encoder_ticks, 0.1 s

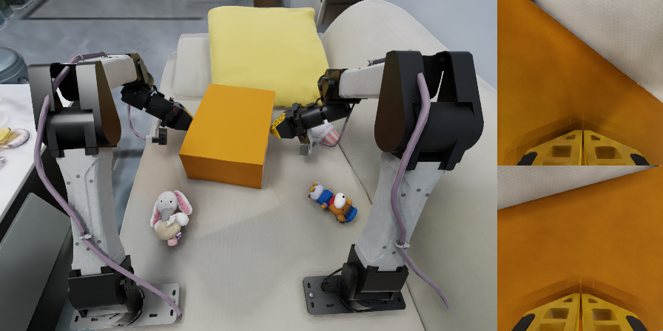R joints -2 118 80 -46 -58 115, 400 -102 89, 9 85 -52, -94 25 25, 0. L joints 3 140 115 -76 52 -109, 446 126 70, -6 -79 -61, 87 26 -43, 0. Camera -52 -1 559, 58 -4 -82, -5 -100 1
2022,3392,2961,1530,1387,3351,0,2086,3642,3356,1187,2644,807,0

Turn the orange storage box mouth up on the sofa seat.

2030,3388,2949,1528,1393,3356,0,2074,3606,3333,1188,2648,807,0
